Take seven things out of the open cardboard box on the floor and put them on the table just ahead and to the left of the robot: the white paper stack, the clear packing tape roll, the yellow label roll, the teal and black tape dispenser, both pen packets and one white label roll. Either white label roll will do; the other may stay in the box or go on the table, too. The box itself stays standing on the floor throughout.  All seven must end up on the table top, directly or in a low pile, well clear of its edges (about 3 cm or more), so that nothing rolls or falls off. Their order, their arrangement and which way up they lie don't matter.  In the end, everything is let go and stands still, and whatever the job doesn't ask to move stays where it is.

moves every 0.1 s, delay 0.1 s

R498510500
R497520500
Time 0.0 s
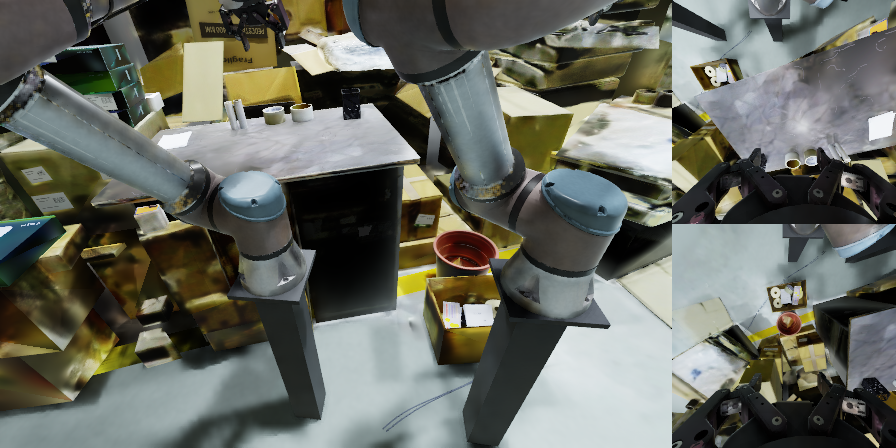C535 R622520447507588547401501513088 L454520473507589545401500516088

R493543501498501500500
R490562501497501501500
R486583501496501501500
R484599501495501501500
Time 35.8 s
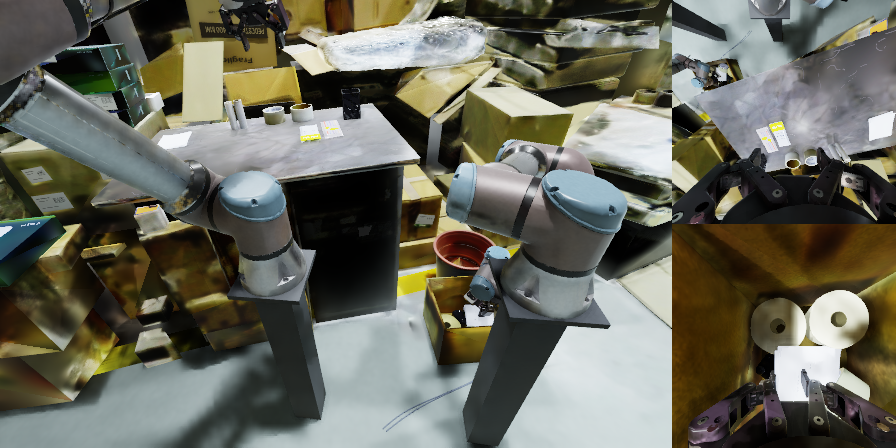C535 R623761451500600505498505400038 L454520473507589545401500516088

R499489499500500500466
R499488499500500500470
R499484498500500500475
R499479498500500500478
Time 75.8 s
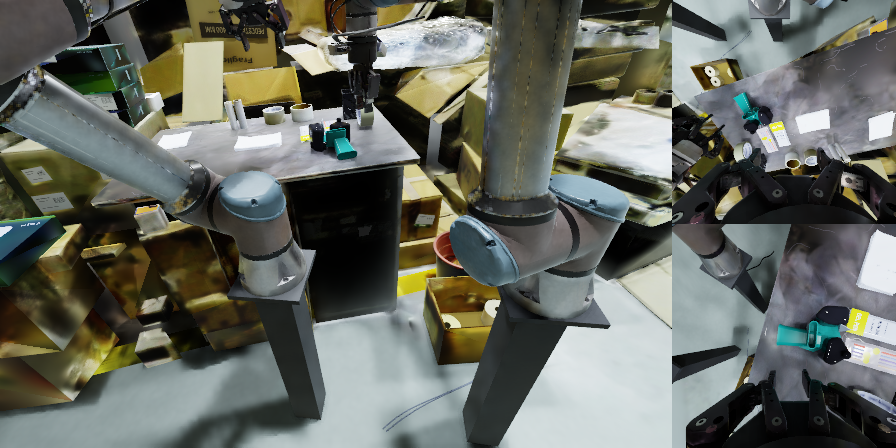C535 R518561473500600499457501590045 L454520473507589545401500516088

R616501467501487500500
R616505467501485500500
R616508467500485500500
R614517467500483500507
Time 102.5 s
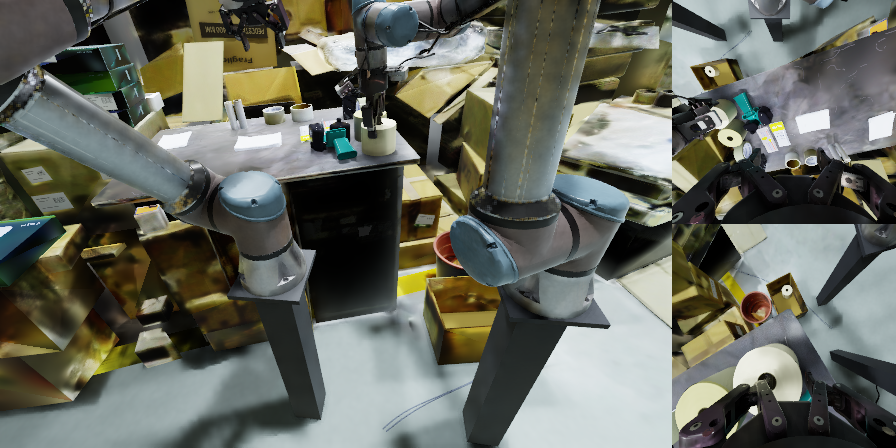C535 R522577469504600507463508408055 L454520473507589545401500516088

R500491501501500500505
R501483501501500500505
R501466500501500500516
R502451500501500500516
R511441498500500500529
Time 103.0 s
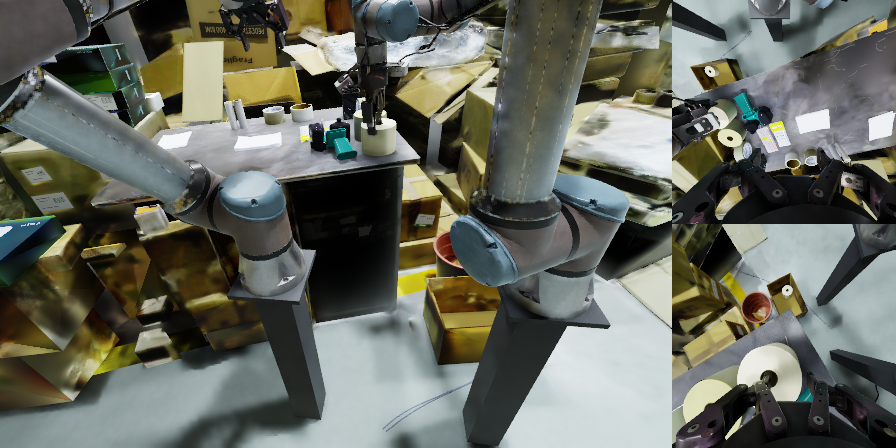C535 R522574469504600507463508408059 L454520473507589545401500516088

R519435496500500500528
R524444495500500500519
R525454494500500500517
R519469495
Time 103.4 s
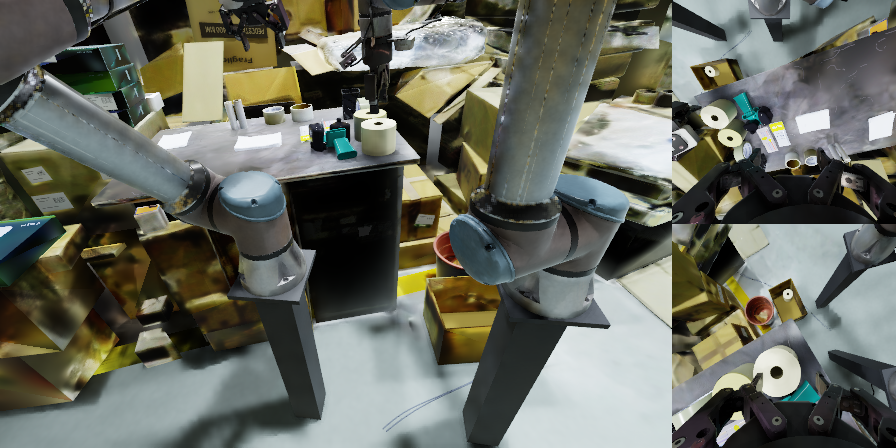C535 R525560468504600507463508408085 L454520473507589545401500516088

R512481496
R507489498
R503495499
R502497499
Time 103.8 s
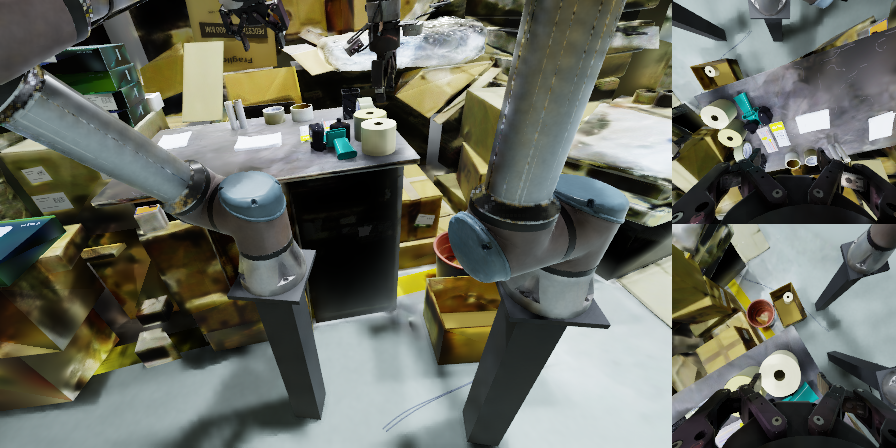C535 R529554467504600507463508407087 L454520473507589545401500516088

hold
hold
hold
hold
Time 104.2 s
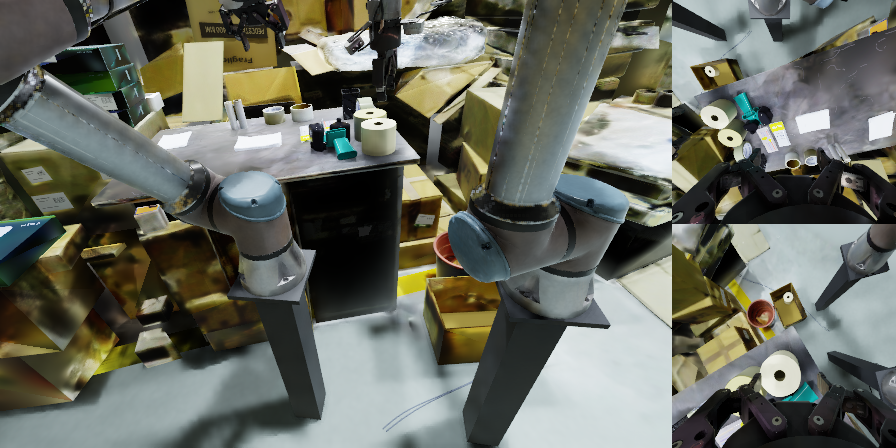C535 R529553467504600507463508408087 L454520473507589545401500516088

hold
hold
hold
hold
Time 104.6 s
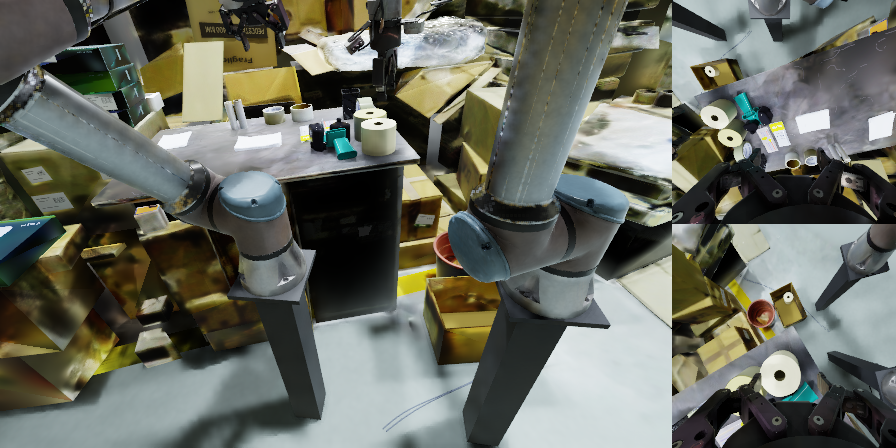C535 R529553467504600507463508408087 L454520473507589545401500516088

hold
hold
hold
hold
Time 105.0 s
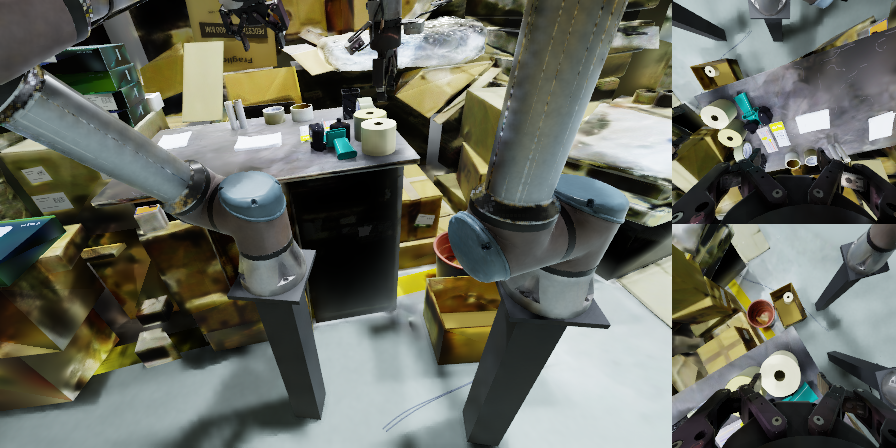C535 R529553467504600507463508408087 L454520473507589545401500516088

hold
hold
hold
hold
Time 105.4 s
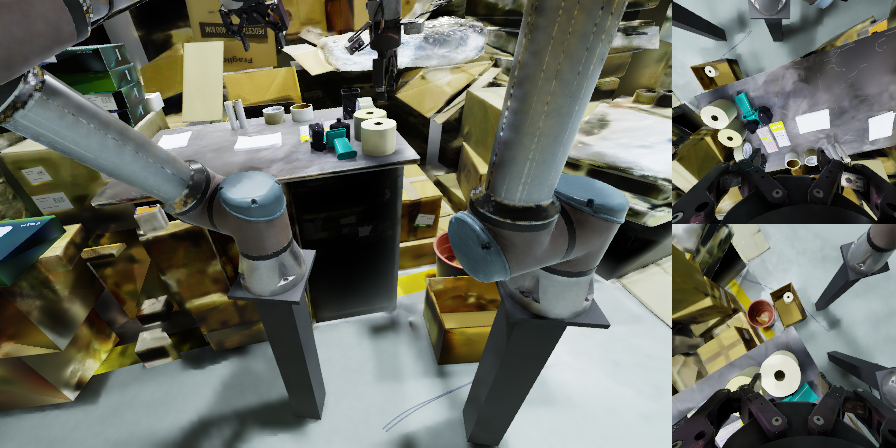C535 R529553467504600507463508408087 L454520473507589545401500516088

done
